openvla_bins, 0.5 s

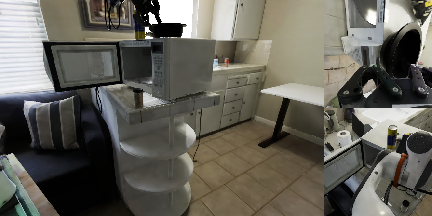R -30 -374 716, 48 55 68, 56 -79 24, 54. Camera 271, -1 -93 -36

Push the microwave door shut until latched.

82 105 120 115 104 109 190
